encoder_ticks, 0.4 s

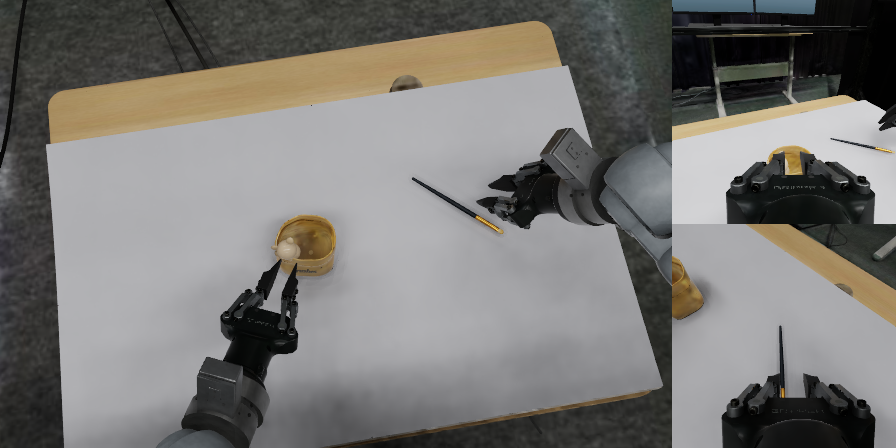R joints -59 51 1 89 10 -41 -32, 470 -212 70, 39 36 -85, 69 -72 1, 27. L joints 59 -37 44 -109 -44 -11 -37, 391 74 145, 81 -41 -42, -43 -90 5, 19. Camera 97 63 1137, 32 -6 -94, -17 -99 0
1379,2624,2059,3065,2165,1580,1687,27,2719,1626,2551,811,1542,1922,1625,19

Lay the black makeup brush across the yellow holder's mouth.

1445,2647,1987,2985,2151,1606,1666,26,2712,1723,2514,743,1446,1955,1626,20
